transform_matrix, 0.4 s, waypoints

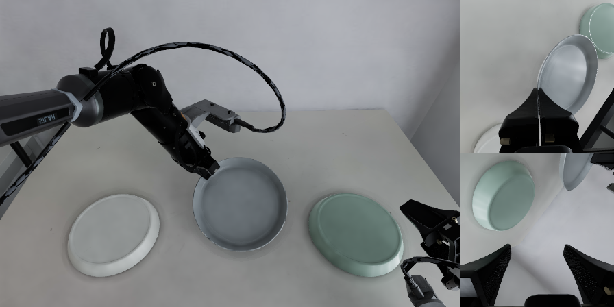R 220 -268 139, 91 21 -36, 18 59 79, 90. L 361 68 106, 12 -35 -93, -72 -67 17, 4. Camera 10 9 507, 71 2 -71, 1 -100 -2
right matrix: -0.374 0.179 0.910 0.220 0.782 0.588 0.206 -0.268 -0.498 0.789 -0.360 0.139; gripper: 0.090
left matrix: 0.682 -0.722 0.116 0.361 -0.650 -0.672 -0.355 0.068 0.334 0.167 -0.928 0.106; gripper: 0.004

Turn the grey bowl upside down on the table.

right matrix: -0.373 0.180 0.910 0.220 0.783 0.588 0.205 -0.269 -0.498 0.789 -0.360 0.139
left matrix: 0.318 -0.828 0.461 0.363 -0.772 -0.508 -0.381 0.054 0.550 -0.235 -0.801 0.154; gripper: 0.000
